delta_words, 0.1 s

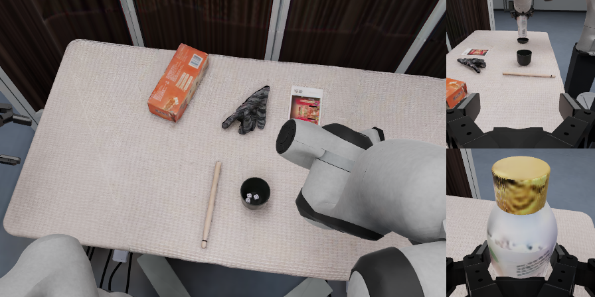R 385 894 353, 82 57 -4, -1 -5 -100, 60. L -429 814 410, 94 34 -6, -6 -1 -100, 85. Camera 1059, 0 90 43, 100 0 0

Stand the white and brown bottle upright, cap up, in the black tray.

R down 2 near 4 tipaway 1 cw 1 tipright 2 close 40 L right 0 open 1
